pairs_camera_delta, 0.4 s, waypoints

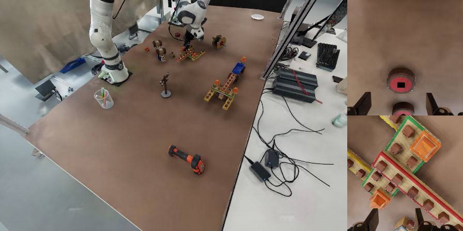R 94 -565 1194, -22 32 92, -5 94 -34, 54. L 145 -821 1402, -34 35 87, -50 72 -49, 75. Camera 765, -2 -56 -83

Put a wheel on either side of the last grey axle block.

R: position x=-44 y=+2 z=-13 rotation rx=+1.5 ry=-0.7 rz=+22.6 grip=-1 | L: position x=+0 y=+0 z=+0 grip=-1
